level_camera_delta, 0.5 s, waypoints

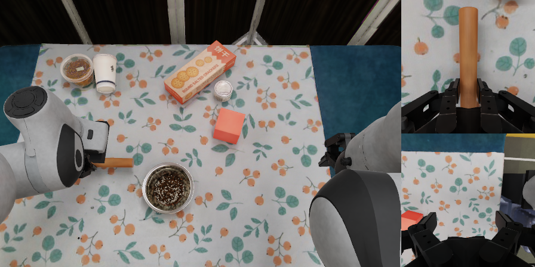R 236 522 100, 1 100 -2, 3 -2 -100, 85. L -271 774 220, 2 100 -2, -1 -2 -100, 24. Camera 831, 2 93 36, 100 -2 0

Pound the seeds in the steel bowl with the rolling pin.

L494517500503498503476
